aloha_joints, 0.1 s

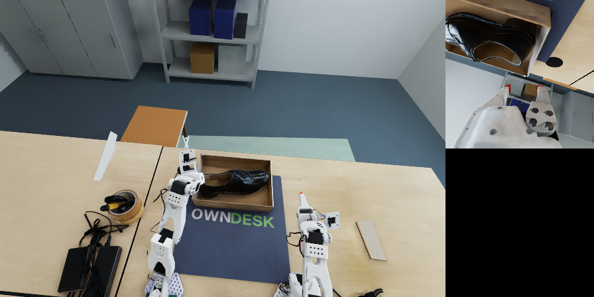R joints 1 -44 27 62 11, 215 -210 131, 70 -12 -70, -71 -13 -69, 64. L joints 11 19 -61 90 120, 285 128 163, 65 -15 -75, -11 95 -28, 37. Camera -76 33 766, 63 2 -78, 7 -100 3
[0.195, 0.324, -1.059, 1.568, 2.087, 0.32, 0.015, -0.776, 0.468, 1.075, 0.187, 0.55]

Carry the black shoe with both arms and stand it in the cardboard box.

[0.185, 0.310, -1.084, 1.587, 2.088, 0.33, 0.045, -0.825, 0.534, 1.085, 0.185, 0.55]
